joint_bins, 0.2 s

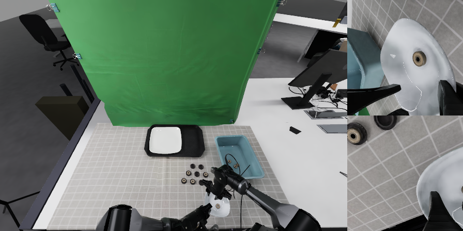R joints 34 80 -51 7 67 62, 167 -154 110, -11 6 -99, -51 -86 0, 29. L joints -88 101 -50 95 22 -26, 106 -124 83, 40 -63 -66, -37 55 -75, 3. Camera -48 33 923, 69 1 -72, 0 -100 -2

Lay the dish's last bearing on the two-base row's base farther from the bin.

128 121 136 127 129 112 72 128 128 128 128 128 128 0
